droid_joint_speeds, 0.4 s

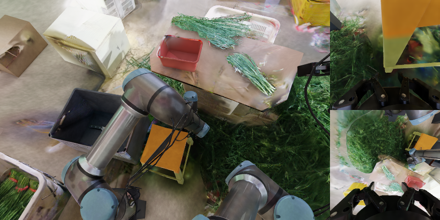R joints 46 -128 110 -94 -70 -42, 371 -357 423, 49 0 -87, -2 100 -2, 88. L joints 48 -25 95 -142 -107 -23, 432 -9 -302, -42 -1 -91, 25 96 -13, 65. Camera -2 3 935, 44 12 -89, 5 -99 -11

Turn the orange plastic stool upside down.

[0.00, 0.00, 0.00, 0.00, 0.00, 0.00, 0.00, 0.02, 0.20, -0.32, 0.58, -0.14, 0.18, 0.26]
